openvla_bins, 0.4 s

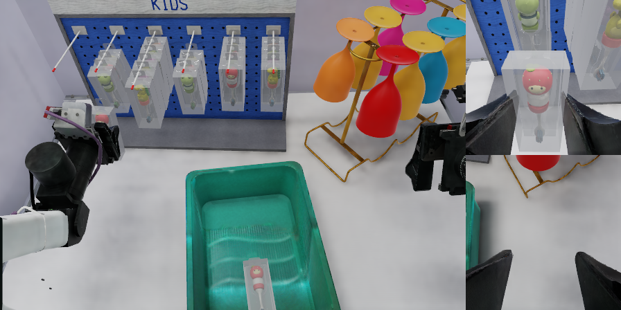R 323 17 594, -3 -30 95, 100 -7 1, 65. L -272 -58 784, 9 -80 59, 100 6 -8, 47. Camera 751, -4 -65 -76

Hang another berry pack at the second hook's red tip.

128 128 128 128 128 128 187 126 117 135 131 127 126 98
